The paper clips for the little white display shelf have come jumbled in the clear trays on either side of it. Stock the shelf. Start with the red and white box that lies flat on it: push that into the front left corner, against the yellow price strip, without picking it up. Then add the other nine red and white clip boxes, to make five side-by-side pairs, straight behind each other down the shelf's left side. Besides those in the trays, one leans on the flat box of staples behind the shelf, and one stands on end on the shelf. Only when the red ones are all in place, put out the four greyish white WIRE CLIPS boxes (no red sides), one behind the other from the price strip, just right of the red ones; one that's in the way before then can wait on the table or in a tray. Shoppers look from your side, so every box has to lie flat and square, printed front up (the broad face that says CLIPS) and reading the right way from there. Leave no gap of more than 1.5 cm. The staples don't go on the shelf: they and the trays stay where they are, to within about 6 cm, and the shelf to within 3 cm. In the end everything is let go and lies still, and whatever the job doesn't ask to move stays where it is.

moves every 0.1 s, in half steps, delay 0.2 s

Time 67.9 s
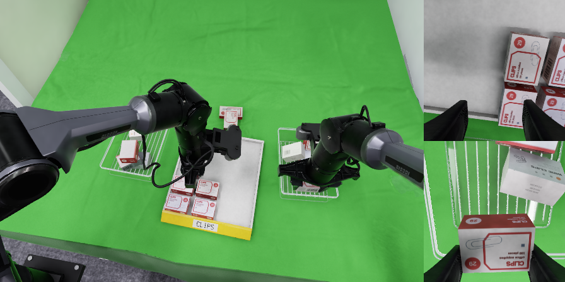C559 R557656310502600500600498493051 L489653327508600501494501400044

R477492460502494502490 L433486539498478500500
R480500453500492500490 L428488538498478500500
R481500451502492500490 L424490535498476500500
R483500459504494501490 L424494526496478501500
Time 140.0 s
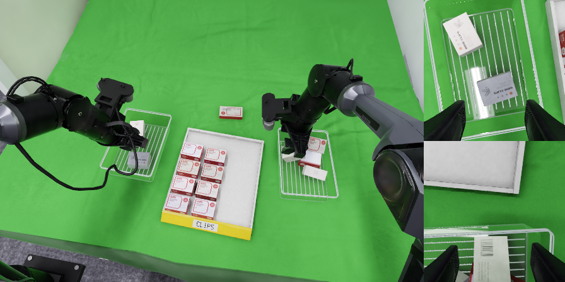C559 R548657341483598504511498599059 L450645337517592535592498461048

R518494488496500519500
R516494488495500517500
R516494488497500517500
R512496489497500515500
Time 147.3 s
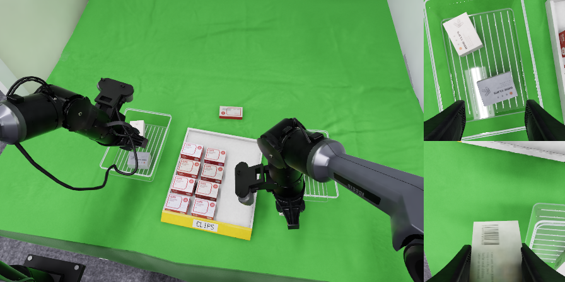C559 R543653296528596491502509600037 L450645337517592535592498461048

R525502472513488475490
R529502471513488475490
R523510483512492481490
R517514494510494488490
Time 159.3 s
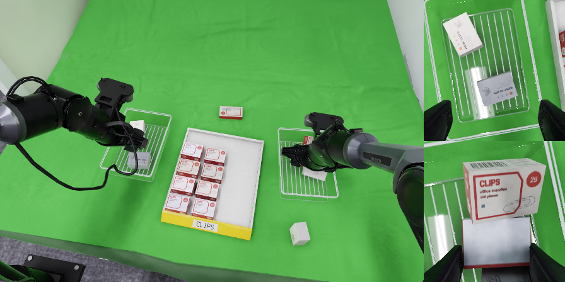C559 R566670331516593532596493474052 L450645337517592535592497462071

R510416481 L525506484475478479500
R507416484 L527504484475478477500
R502414491 L529502484473476477500
R478440492495508513490 L533500483475478477500
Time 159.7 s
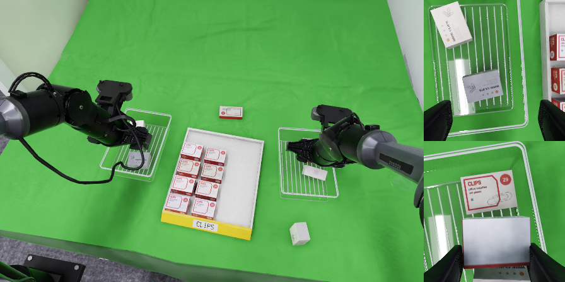C559 R567658330516593533596493474052 L454646335524593527595483475071

R457468491491516526490 L534498485474478475500
R438488487489522537490 L536494486474478475500
R428494487489522543490 L538492488474478473500
R422494490487520546490 L541488489474478473500
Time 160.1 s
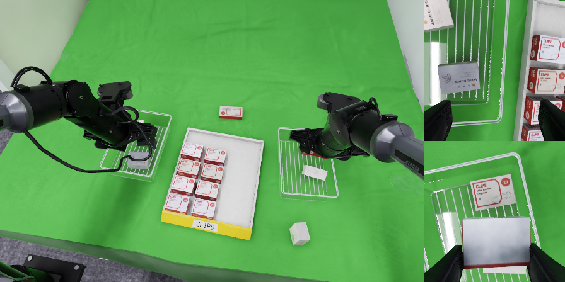C559 R563651329509595530594502467052 L459646333533593519594469489071

R419492493487518546490 L541486491474478473500
R417490493485516546490 L542482495473478471500
R415488494485516546490 L542480495473480471500
R414482498488514548490 L542476497475480470500
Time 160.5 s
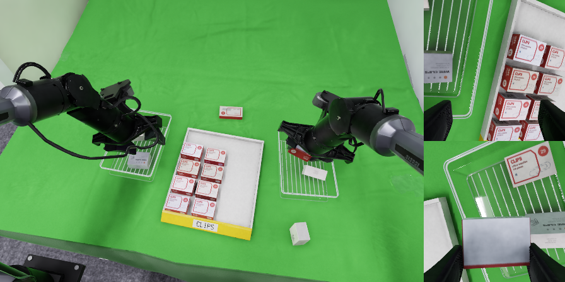C559 R551650328489596524587521456052 L465645333543589513589456505071

R412478500488514548490 L545474499475482470500
R411472503490512547490 L544470503475482469500
R411468505490510549490 L544466505477482468500
R411462507490508549490 L542462507476482466500
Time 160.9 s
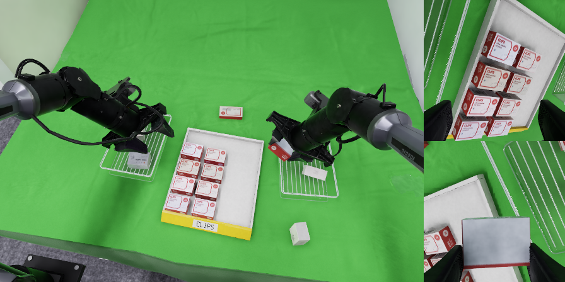C559 R540648329470593521577537448052 L471642333554584509582446519071

R412456508490508551490 L543460509476482466500
R415450512492508551490 L541456512478484466500
R417446513495508552490 L542454514478484466500
R422442517495508552490 L538450516480484463500
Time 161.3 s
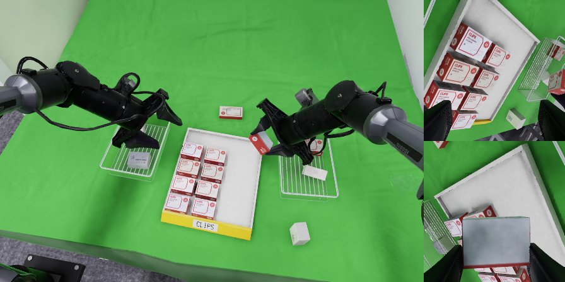C559 R526642332447582521559554440052 L478637335568573506567435536071

R425438520497508552490 L537448519480484463500
R431432523497508552490 L536444523482486461500
R436428524499508551490 L534442526482486461500
R440424527501506553490 L529440529483486461500
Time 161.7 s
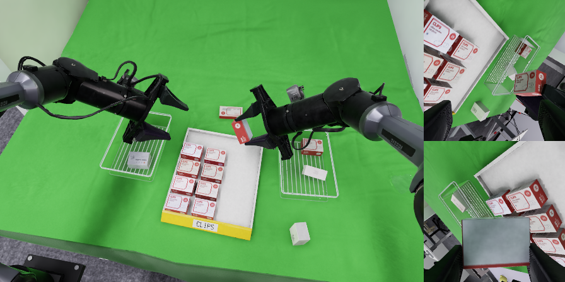C559 R515634336429566524539565435052 L483630339579561507551429549071

R445422528501508553490 L527438529483486461500
R451418531503508553490 L523434532485486460500
R458416533503508553490 L519432533487488460500
R467416536505510552490 L514430536487488460500
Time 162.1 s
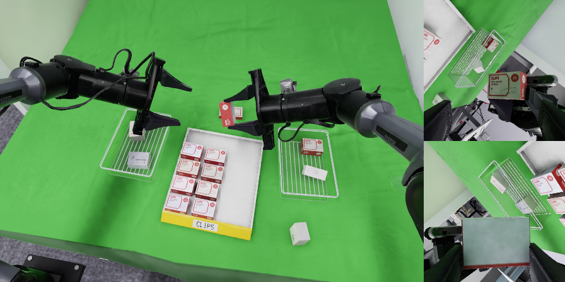C559 R508626341418549529519572433052 L487624344587548510534426558071

R473414536507510554490 L512428536489488459500
R480436523506506538490 L507446525492492471500
R488456509505502523490 L506464509496498482500
R489472498504498511490 L504478499498502490500
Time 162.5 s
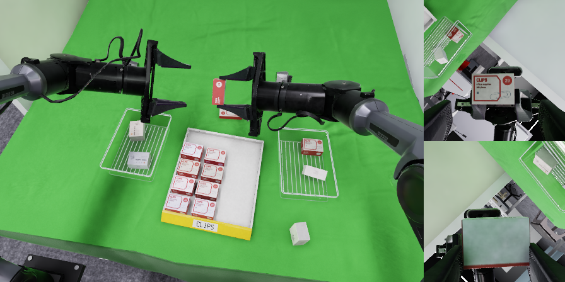C559 R504616347411527537495574433052 L489615351594532516515425564071

R491478494504496507490 L503484497498502492500
R490480492504494507490 L503486497498502492500
R491480494504494507490 L503486497501502494500
R491484494503496505490 L501488496
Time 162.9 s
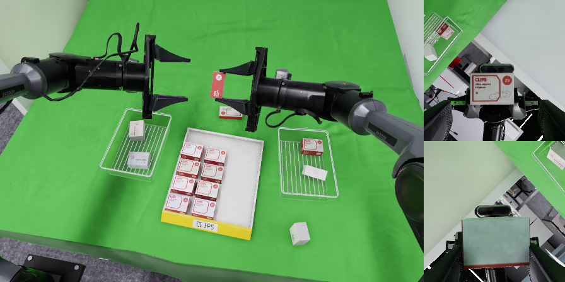C559 R504614349411523538491574434052 L489613352595528516511425566071

R493488497 L502492498
R498494498 L500494498
hold
hold
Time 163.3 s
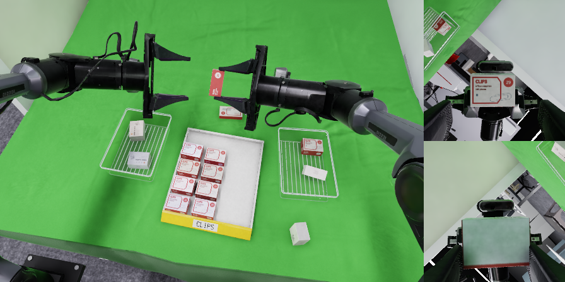C559 R503612348410521538490575435052 L490612351595526516510425566071

hold
hold
L521504502500498502500
L538506504501496504500
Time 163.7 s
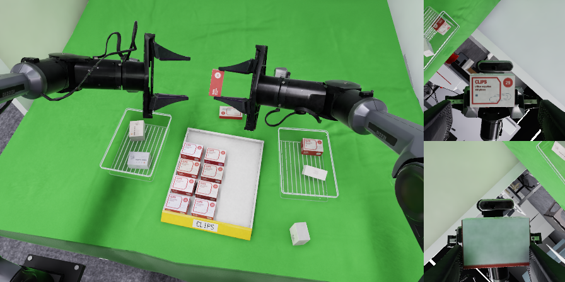C559 R503612348409520537490575435052 L490612351595526516510425565071

L546510507501494506500
L536512507501496504500
L530516508
L526518509
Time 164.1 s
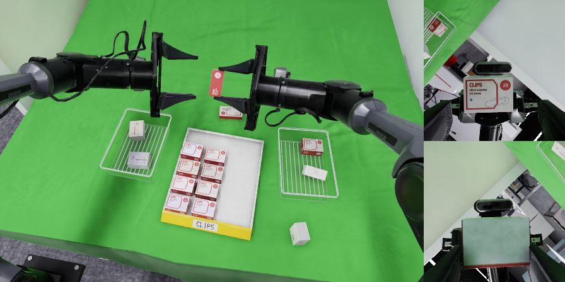C559 R503612348409520537490575435052 L495611352595527517510424564071

L526516509
L526516507
L522516506
L522516506
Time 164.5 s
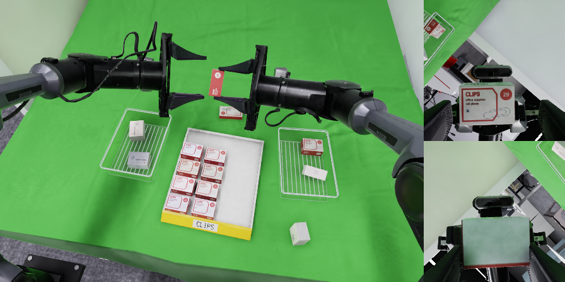C559 R503612348409520537490575435052 L499613352595527518510424564071

L522516506
L519514504
L513512503
L509512502
